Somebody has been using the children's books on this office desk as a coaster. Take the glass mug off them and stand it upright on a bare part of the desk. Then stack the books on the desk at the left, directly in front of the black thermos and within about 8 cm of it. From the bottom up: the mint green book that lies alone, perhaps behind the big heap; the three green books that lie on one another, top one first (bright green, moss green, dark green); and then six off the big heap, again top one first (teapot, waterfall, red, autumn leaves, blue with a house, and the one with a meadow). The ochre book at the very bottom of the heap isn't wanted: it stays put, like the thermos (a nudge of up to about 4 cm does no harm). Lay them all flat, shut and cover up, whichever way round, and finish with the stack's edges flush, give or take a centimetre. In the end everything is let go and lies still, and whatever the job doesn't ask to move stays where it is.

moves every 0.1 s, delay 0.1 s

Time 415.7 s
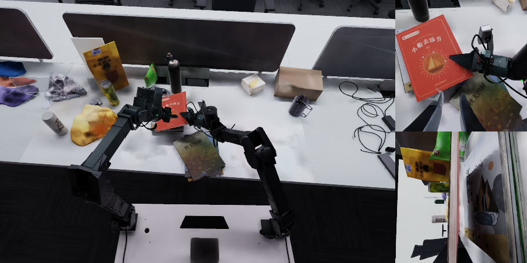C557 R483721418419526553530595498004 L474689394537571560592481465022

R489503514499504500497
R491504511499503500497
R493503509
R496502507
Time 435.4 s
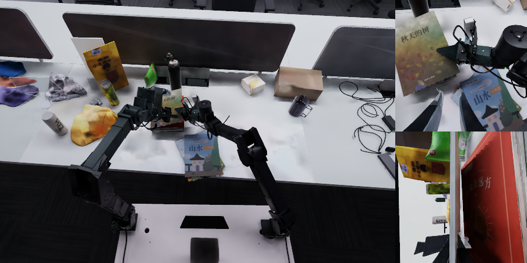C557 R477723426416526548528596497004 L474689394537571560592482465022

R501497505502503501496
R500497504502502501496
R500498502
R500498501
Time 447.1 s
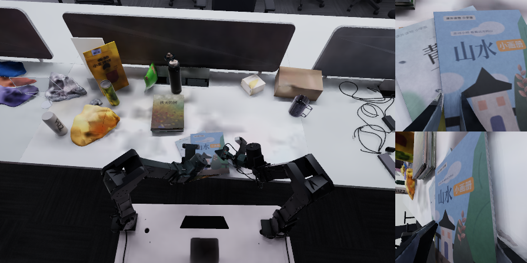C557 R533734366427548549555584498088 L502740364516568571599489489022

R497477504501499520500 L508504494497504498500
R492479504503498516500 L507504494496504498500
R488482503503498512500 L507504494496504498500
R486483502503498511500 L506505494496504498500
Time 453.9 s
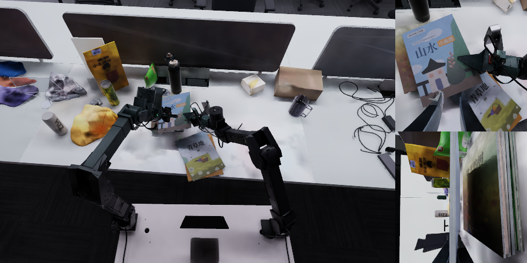C557 R486718416417524550528596500005 L474689394537571560592481466022

R490505516
R489503516499502501495
R489503515
R490504512
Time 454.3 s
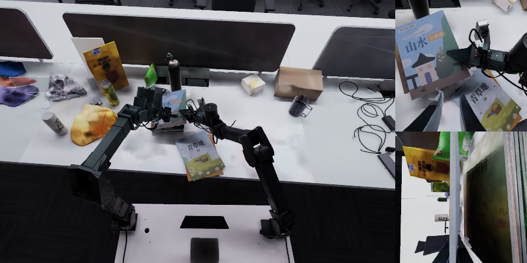C557 R481720422417523550527596500005 L474689394537571560592481466022

R494503509
R496501508
R496500508
R495500508499502501495
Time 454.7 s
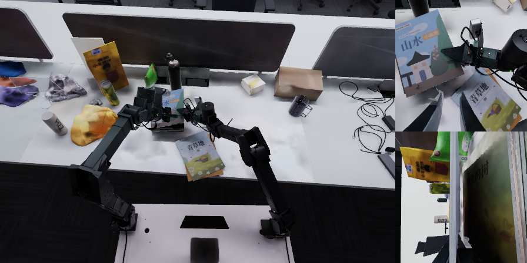C557 R479721424417523550527596499005 L474689394537571560592481466022

R495501508
R495502508
R497501506
R499500504
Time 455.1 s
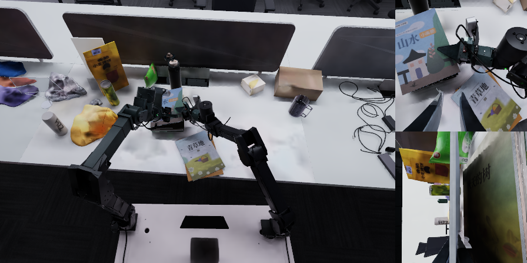C557 R477722426416523550526597499005 L474689394537571560592481466022

R500499503
R501498503
R501498502
R501499502
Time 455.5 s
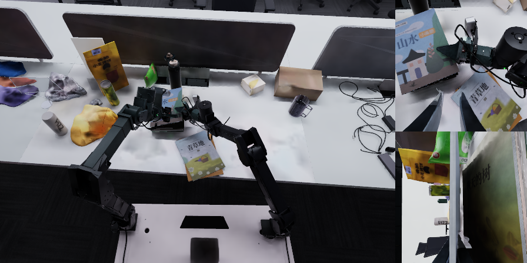C557 R477722426416523550526597499005 L474689394537571560592481466022

R500498502
R500498501
hold
hold
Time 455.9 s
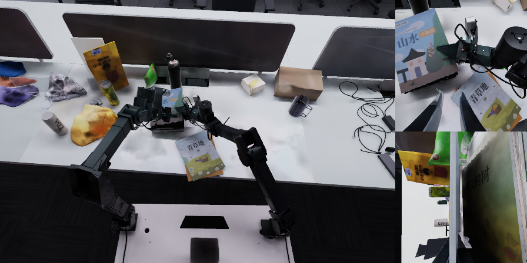C557 R477722427417523551526597498005 L474689394537571560592481466022

hold
R499500499
R498501497500501500495
R498503497
R499503497
R500502499
R501504500
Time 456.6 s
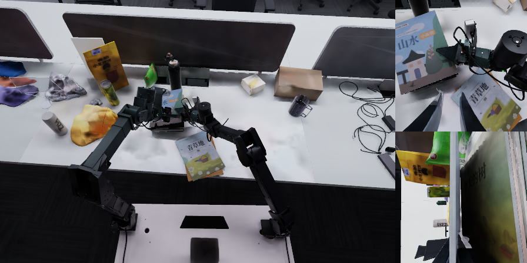C557 R476724426418524552526596497005 L474689394537571560592481466022

R500503500500501500506
R500503500
R500502500500500497514
R500502499500500495512
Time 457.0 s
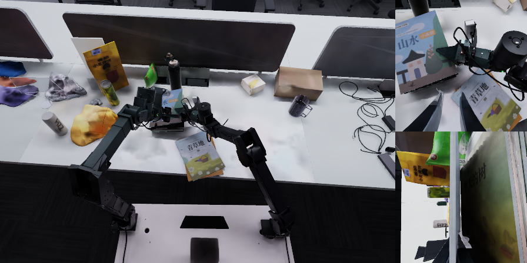C557 R476724426418524552526596498009 L474689394537571560592481466022

R499501499500500492534
R499500499499500489527
R498497499500500488540
R499498499500500487530
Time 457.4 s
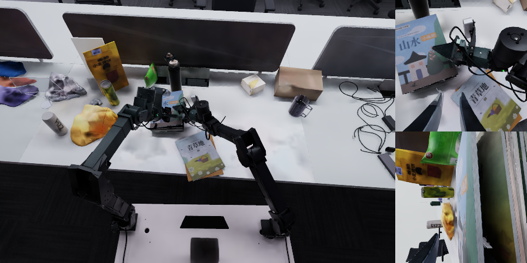C557 R475722426421532552536593498054 L474689394537571560592481466022

R501502499499500487533
R502504499498500487519
R506505499498500489510
R508507499499500491500
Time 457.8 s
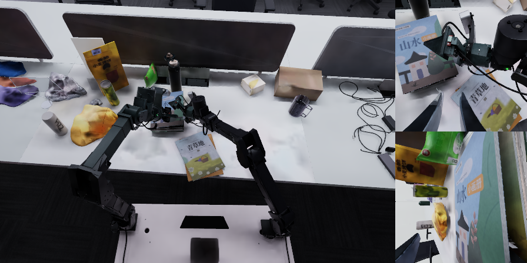C557 R475721426425541552547588498087 L474689394537571560592481466022

R515509499499500492500
R521505500499500493500
R524502501500501494500
R522504501499501496500
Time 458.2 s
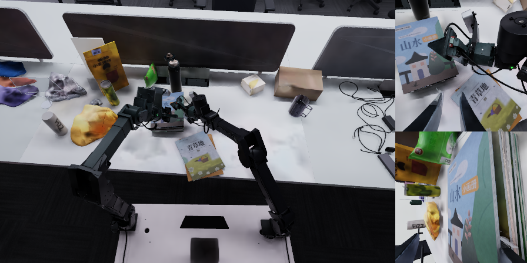C557 R480722426428547552554584498088 L474689394537571560592481466022

R517505499499500497500
R515497498
R517489497
R513493497
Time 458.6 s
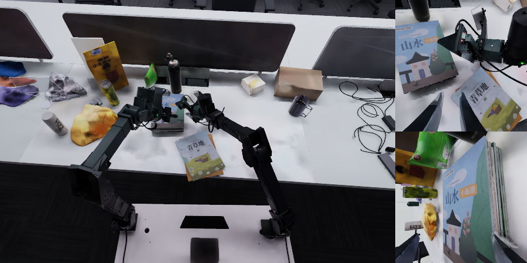C557 R485719426429547552554584498088 L474689394537571560592481466022

R508503498498499498500
R503511496497499497500
R502512495497499497500
R502511496497500498500
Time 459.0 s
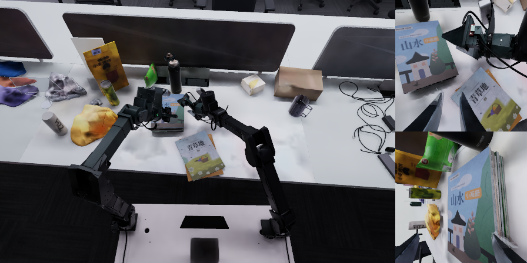C557 R487717427429546553554584499088 L474689394537571560592481466022

R502511496497500498500
R502508497497500498500
R501505499
R500503500
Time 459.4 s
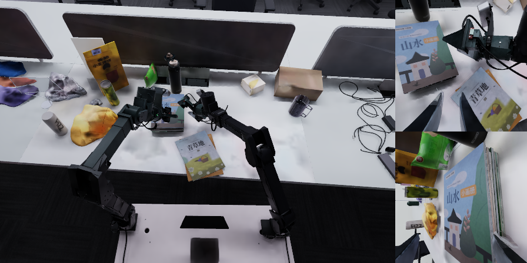C557 R487719425430549551556583497088 L474689394537571560592481466022

hold
R500502500
R500502500
hold
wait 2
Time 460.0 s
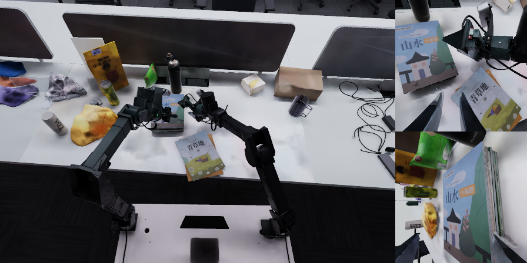C557 R487719426430549551556583497088 L474689394537571560592481466022

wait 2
R503499496501499500500 L501504497
R506498492501498499500 L503508494500498500500
R514496483501496499500 L507517488501494501500
R520490477502494499500 L509522484502491500500
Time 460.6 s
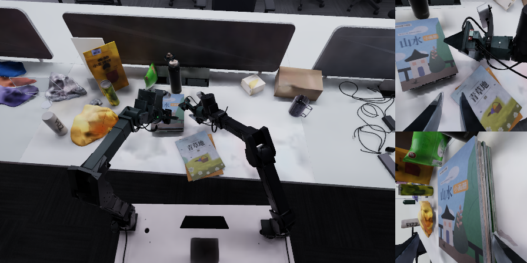C557 R489722422430552549558581497088 L475692391535572560593483468022

R523491474503493499500 L510526482502489500500
R524494473503492499500 L509525483503488500500
R523498471503492499500 L509526483503488500500
R523499470503492499500 L509526483503487499500
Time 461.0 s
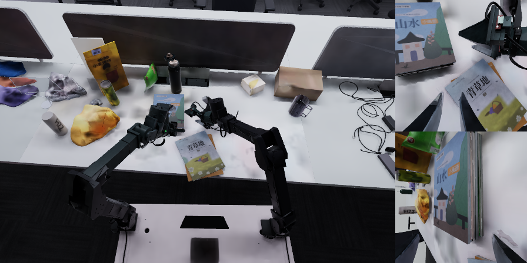C557 R498722411427554543560580502088 L479703382526571565596484478022

R523500471503492499500 L509526483503487499500
R523500471503491499500 L509526482503487500500
R523502471503491498500 L509526482503487500500
R523503471503492498500 L508527482503487500500
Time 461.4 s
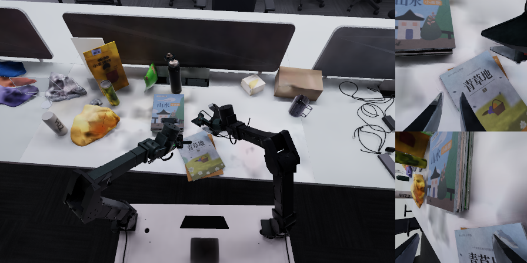C557 R507724399425555537562578510088 L483713374517570569599486491022

R523504470503492498500 L508529482503486500500
R523505470502492499500 L508529482503486500500
R523506471502491499500 L507529481503486500500
R521507472502492499500 L506527482503487500500
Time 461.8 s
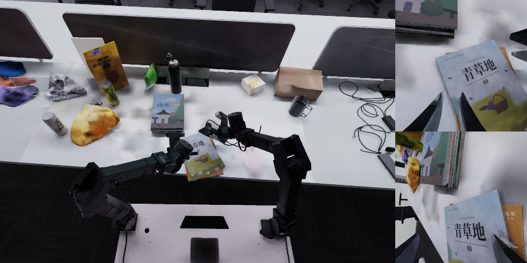C557 R516727388424557531563576517088 L487724366506568573599487504022

R514504480501494499500 L502518489503490500500
R511504483501495499500 L501514491503491500500
R511505483501495500500 L501514491503492500500
R512506483500495500500 L502516489502493501500
